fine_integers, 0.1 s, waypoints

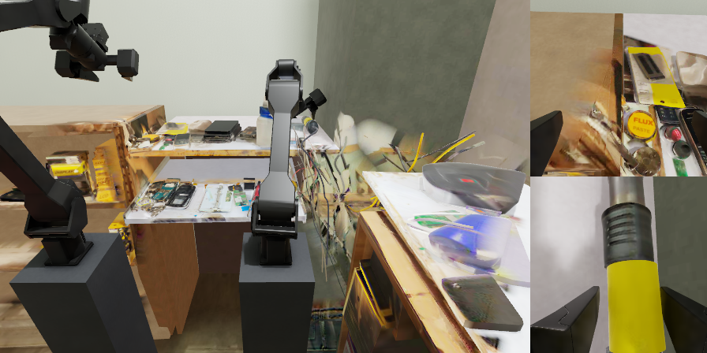R 589 -347 143, 47 -48 -74, 5 -82 57, 40. L 354 215 336, 79 1 -62, 3 -100 1, 86. Camera -431 -188 465, 88 0 -48, 0 -100 0
58887,-34722,14316,24855,2593,6008,3973,35360,21483,33649,-28234,-500,-13755,8600

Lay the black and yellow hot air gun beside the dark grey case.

58731,-34678,13920,24887,2676,5981,3966,35364,21483,33671,-28228,-496,-13762,8600
